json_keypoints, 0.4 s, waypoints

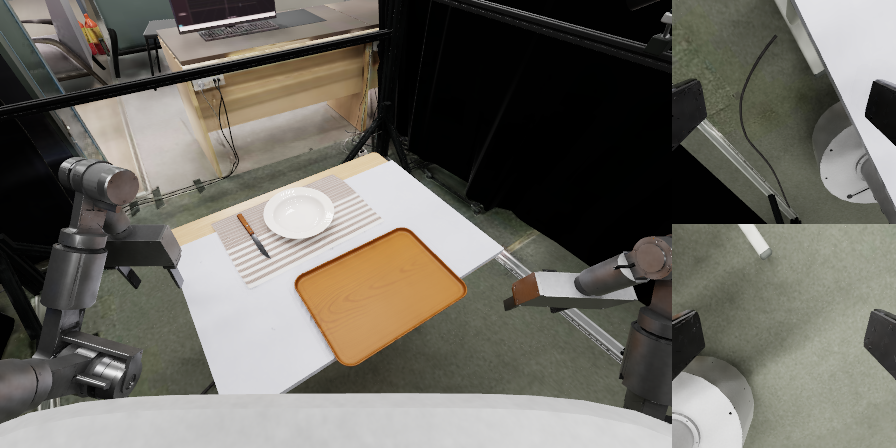R 411 -437 63, 30 -1 -96, -5 -100 -1, 94. L 477 418 62, -1 0 -100, 0 -100 0, 94. Base. Camera 60 -1 708, 68 0 -73, 0 -100 0
{"right": {"points": [375.4, -436.6, 177.9, 413.6, -380.6, 63.7, 408.0, -494.3, 62.8]}, "left": {"points": [478.6, 418.4, 181.8, 477.3, 361.1, 62.0, 476.8, 475.1, 61.7]}, "base": [0.0, 0.0, 0.000]}

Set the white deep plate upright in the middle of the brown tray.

{"right": {"points": [375.3, -436.4, 177.9, 413.5, -380.4, 63.7, 407.9, -494.2, 62.8]}, "left": {"points": [478.7, 418.7, 181.8, 477.3, 361.3, 62.0, 476.9, 475.3, 61.7]}, "base": [8.4, -17.2, 0.017]}
